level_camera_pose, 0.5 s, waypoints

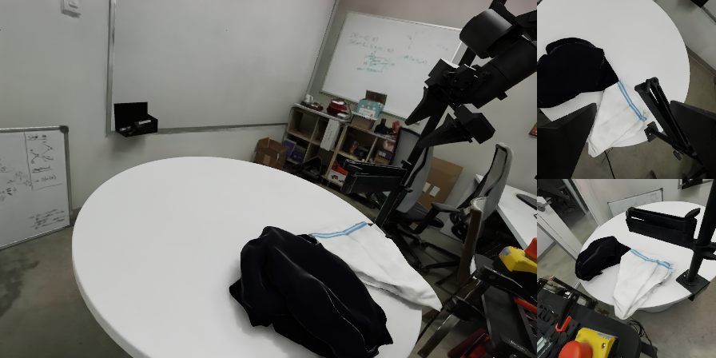R 319 33 513, -40 86 30, 6 -30 95, 86. Camera 403, 11 38 92, 96 -28 0
R580508378460586530506470595086

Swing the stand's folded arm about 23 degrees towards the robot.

R581524399476593529472465589086
